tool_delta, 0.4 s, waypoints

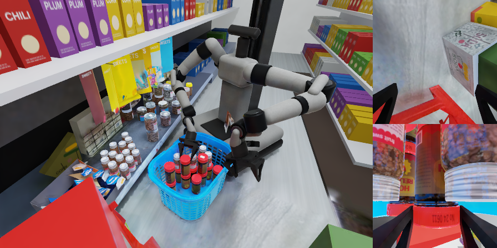R -3 672 681, -23 59 -77, 96 1 -28, 51. L 222 551 464, 30 88 -36, 66 -47 -59, 89. Camera 761, 0 56 83, 100 0 0

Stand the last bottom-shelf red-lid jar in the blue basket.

R501502501500500500515 L500500500500500500500
